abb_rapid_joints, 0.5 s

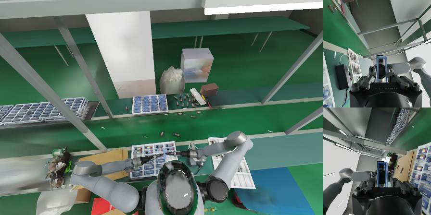R joints -152 -44 54 108 137 7 -60, 315 -9 232, 10 99 2, 25 -1 -97, 37. L joints -11 -25 106 -109 -127 0 54, 315 24 231, 18 -98 5, -24 1 97, 26. Camera -65 42 1298, 64 -4 -77, -9 -100 -3
T_ROB_R: MoveAbsJ [-151.9,-44.0,54.1,108.4,137.1,7.2,-60.1], vmax, fine, tool0;
T_ROB_R: g_MoveTo 36.8;
T_ROB_L: MoveAbsJ [-11.3,-24.5,106.5,-108.7,-127.4,-0.1,54.3], vmax, fine, tool0;
T_ROB_L: g_MoveTo 25.8;

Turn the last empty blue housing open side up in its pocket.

T_ROB_R: MoveAbsJ [-151.4,-45.1,53.1,108.6,138.2,7.9,-60.5], vmax, fine, tool0;
T_ROB_R: g_MoveTo 19.3;
T_ROB_L: MoveAbsJ [-11.2,-24.5,106.4,-108.7,-127.3,0.0,54.3], vmax, fine, tool0;
T_ROB_L: g_MoveTo 19.4;
